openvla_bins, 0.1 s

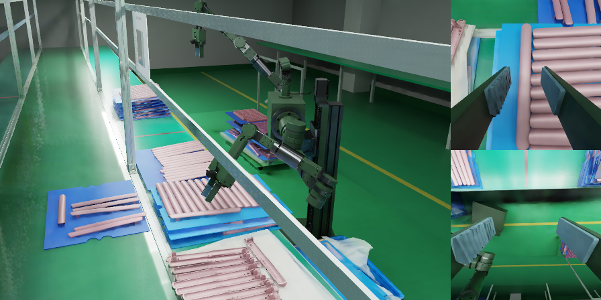R -158 -583 2588, 0 94 34, -32 -33 89, 86. L -66 168 1561, -53 84 11, -34 -32 88, 40. Base. Camera 825, 0 -94 -34

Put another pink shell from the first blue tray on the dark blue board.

128 128 128 128 128 128 255 125 132 127 128 128 128 122 128 128 128
